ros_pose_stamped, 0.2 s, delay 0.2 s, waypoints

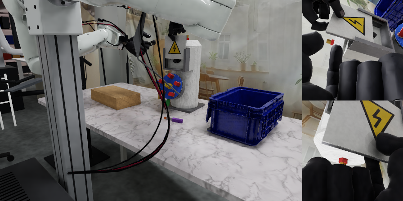R 553 -21 367, 1 46 -89, -100 -5 -3, 5, tips -6 -151 190, 1 -152 179, -30 -138 94, -13 -136 83, 2 -128 80. L 512 82 367, 22 -83 50, 65 -25 -71, 20, tips -30 153 183, -20 169 179, -29 139 86, -18 136 76, 1 130 70. Camera -291 -662 371, 70 65 -29, 68 -73 0
right_pose: {position: {x: 0.5530, y: -0.0212, z: 0.3667}, orientation: {x: -0.708, y: 0.666, z: 0.159, w: 0.174}}
right_gripper: {position: 0.0053}
right_thumb: {thumb_x: -0.0058, thumb_y: -0.1509, thumb_z: 0.1896}
right_index: {index_x: 0.0014, index_y: -0.1524, index_z: 0.1791}
right_middle: {middle_x: -0.0297, middle_y: -0.1375, middle_z: 0.0945}
right_ring: {ring_x: -0.0133, ring_y: -0.1364, ring_z: 0.0825}
right_little: {little_x: 0.0019, little_y: -0.1284, little_z: 0.0801}
left_pose: {position: {x: 0.5116, y: 0.0815, z: 0.3666}, orientation: {x: 0.084, y: 0.491, z: -0.787, w: 0.363}}
left_gripper: {position: 0.0201}
left_thumb: {thumb_x: -0.0299, thumb_y: 0.1530, thumb_z: 0.1832}
left_index: {index_x: -0.0196, index_y: 0.1692, index_z: 0.1787}
left_middle: {middle_x: -0.0290, middle_y: 0.1390, middle_z: 0.0856}
left_ring: {ring_x: -0.0179, ring_y: 0.1360, ring_z: 0.0758}
left_little: {little_x: 0.0010, little_y: 0.1302, little_z: 0.0697}

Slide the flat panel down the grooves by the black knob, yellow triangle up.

right_pose: {position: {x: 0.5522, y: -0.0219, z: 0.3532}, orientation: {x: -0.707, y: 0.667, z: 0.160, w: 0.173}}
right_gripper: {position: 0.0000}
right_thumb: {thumb_x: -0.0064, thumb_y: -0.1504, thumb_z: 0.1900}
right_index: {index_x: 0.0012, index_y: -0.1531, index_z: 0.1797}
left_pose: {position: {x: 0.5119, y: 0.0818, z: 0.3662}, orientation: {x: 0.085, y: 0.489, z: -0.789, w: 0.362}}
left_gripper: {position: 0.0226}
left_thumb: {thumb_x: -0.0297, thumb_y: 0.1530, thumb_z: 0.1831}
left_index: {index_x: -0.0193, index_y: 0.1688, index_z: 0.1784}
